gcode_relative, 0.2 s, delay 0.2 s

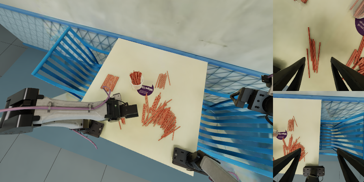R 275 -356 317, 46 -1 -89, 0 -100 1, 90. L 140 142 66, 29 11 -95, 54 -84 7, 61. Camera 40 12 699, 36 11 -93, 29 -96 0

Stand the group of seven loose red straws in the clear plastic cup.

T2 G91 G1 X-0.3 Y0.0 Z-5.8 A-0.2 B0.0 C0.0 S62.2
